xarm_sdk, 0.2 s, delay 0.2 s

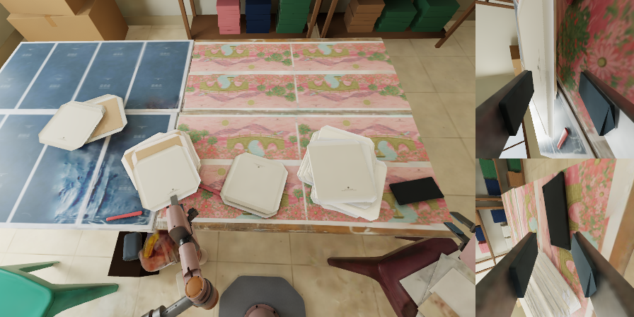R 442 -520 104, 79 -3 -61, -61 1 -79, 32. L 490 329 51, 80 41 -44, -38 -21 -90, 42. Camera 318 93 757, 44 4 -90, 3 -100 -3
right.set_servo_cartesian([441.8, -520.5, 104.4, -127.7, -0.8, -91.8])
right.set_gripper_position(348)
left.set_servo_cartesian([489.8, 329.2, 51.4, -115.9, -0.4, -62.6])
left.set_gripper_position(461)

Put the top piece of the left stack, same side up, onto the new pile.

right.set_servo_cartesian([441.9, -520.7, 104.6, -127.7, -0.7, -91.7])
right.set_gripper_position(355)
left.set_servo_cartesian([524.7, 350.1, 56.5, -114.0, 0.0, -61.9])
left.set_gripper_position(403)
